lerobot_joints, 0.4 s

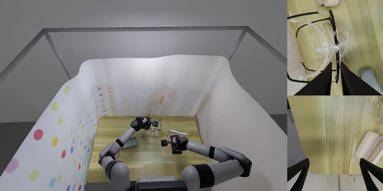R joints -56 72 -77 -140 -4 58 -55, 302 -182 219, -1 -1 -100, 100 -1 -1, 89. L joints -28 25 -39 -105 -34 25 -81, 490 -1 193, 4 -37 -93, -94 29 -15, 15. Camera -49 69 1277, 64 -2 -77, -3 -100 1
{"right_j1.pos": -56.1, "right_j2.pos": 72.3, "right_j3.pos": -76.7, "right_j4.pos": -139.9, "right_j5.pos": -3.8, "right_j6.pos": 58.4, "right_j7.pos": -55.4, "right_grip.pos": 99, "left_j1.pos": -28.3, "left_j2.pos": 25.1, "left_j3.pos": -38.8, "left_j4.pos": -105.0, "left_j5.pos": -34.3, "left_j6.pos": 24.7, "left_j7.pos": -81.0, "left_grip.pos": 17}

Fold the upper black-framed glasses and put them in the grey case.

{"right_j1.pos": -57.9, "right_j2.pos": 72.0, "right_j3.pos": -77.9, "right_j4.pos": -139.0, "right_j5.pos": -2.7, "right_j6.pos": 57.7, "right_j7.pos": -54.1, "right_grip.pos": 99, "left_j1.pos": -27.7, "left_j2.pos": 23.7, "left_j3.pos": -39.0, "left_j4.pos": -100.6, "left_j5.pos": -34.3, "left_j6.pos": 21.8, "left_j7.pos": -79.3, "left_grip.pos": 18}
